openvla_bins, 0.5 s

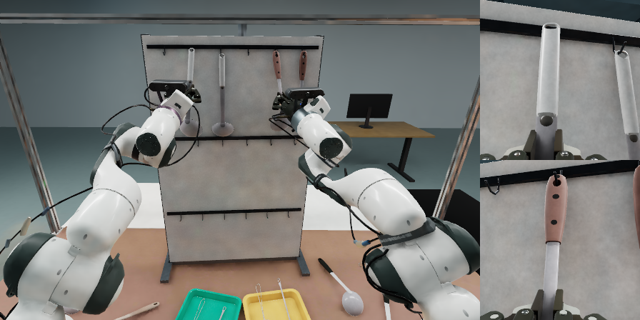R 155 -243 1009, -28 -61 74, 96 -12 27, 13. L -184 -263 979, 18 -64 75, 98 7 -17, 19. Camera 1057, 0 -92 -38

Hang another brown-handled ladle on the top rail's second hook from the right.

128 127 128 129 127 129 140 128 128 130 128 128 128 1
